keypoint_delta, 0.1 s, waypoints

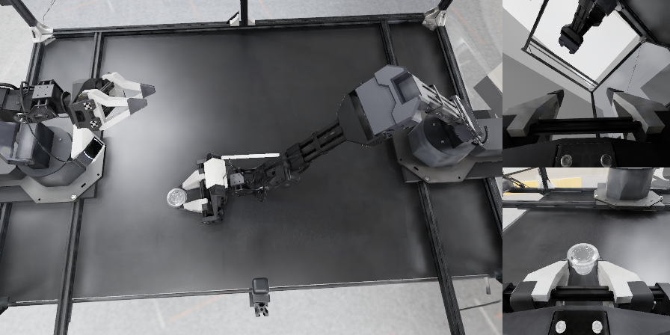R -169 757 197, -96 24 -14, -14 0 99, 33. L -185 479 311, 100 -2 9, -6 63 77, 66. Camera 773, 0 94 34, 100 0 0

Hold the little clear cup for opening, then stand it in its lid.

R508485509501501504502501495 L509512508500501500500499502
